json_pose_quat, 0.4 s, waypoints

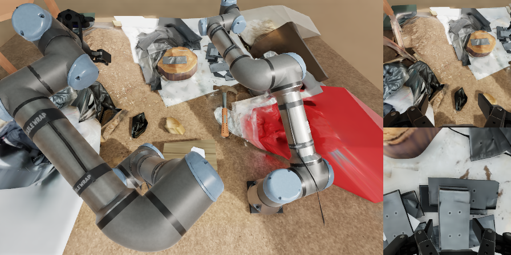R 860 -164 43, 0 0 -100, 99 -10 0, 73. L 380 360 416, 48 -3 -88, -2 -100 2, 88. Camera -194 39 1002, 48 -2 -88, -1 -100 2
{"right": {"position": [0.860, -0.164, 0.043], "rotation": [0.000, 0.742, 0.670, 0.001], "gripper": 0.073}, "left": {"position": [0.380, 0.360, 0.416], "rotation": [0.012, 0.968, -0.008, 0.249], "gripper": 0.088}}

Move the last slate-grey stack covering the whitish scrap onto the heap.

{"right": {"position": [0.770, -0.211, 0.051], "rotation": [0.000, 0.650, 0.760, 0.000], "gripper": 0.072}}
